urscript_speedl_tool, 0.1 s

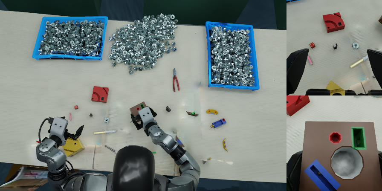R -7 1110 284, -45 50 74, 87 6 48, 72. L -276 982 203, 36 59 72, 91 -3 -42, 82. Camera 1158, 1 95 31, 100 -1 0

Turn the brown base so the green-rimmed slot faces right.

speedl(in_tool([-0.056, 0.019, -0.039, -0.41, -0.23, 0.27]), a=5) # right
rq_move(158) # right
speedl(in_tool([0.000, 0.000, 0.000, 0.00, 0.00, 0.00]), a=5) # left
rq_move(0) # left
